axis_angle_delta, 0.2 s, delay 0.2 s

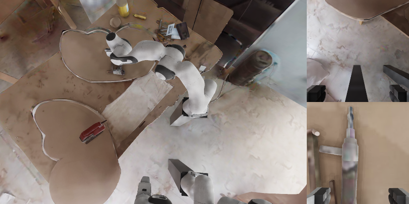R 625 -661 145, -3 -4 -100, -100 2 3, 70. L 331 302 305, -1 -1 -100, 0 -100 1, 78. Camera 304 2 1289, 2 -25 -97, -100 -7 0

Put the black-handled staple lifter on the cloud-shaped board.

right position: -5.7 -5.2 -1.1; rotation: 0.08 -0.01 1.00 9.4
